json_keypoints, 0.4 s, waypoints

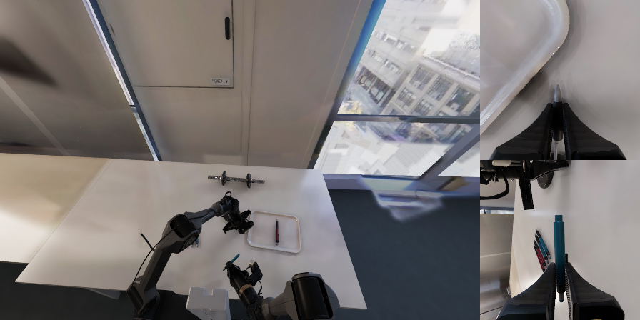R 136 7 80, 71 51 -48, -32 -37 -87, 9. L 332 -25 14, -5 -20 -98, -62 77 -13, 9. Camera -100 -42 952, 71 4 -71, 6 -100 1
{"right": {"points": [50.8, -54.7, 138.5, 140.5, 12.4, 93.0, 131.0, 1.5, 67.7]}, "left": {"points": [337.7, -1.5, 131.8, 322.9, -14.0, 12.5, 341.2, -36.8, 16.2]}}

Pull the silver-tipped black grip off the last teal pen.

{"right": {"points": [50.9, -54.7, 138.5, 139.0, 10.9, 89.1, 132.5, 3.4, 71.8]}, "left": {"points": [336.7, -2.0, 134.6, 326.0, -18.9, 15.9, 338.4, -34.3, 18.6]}}
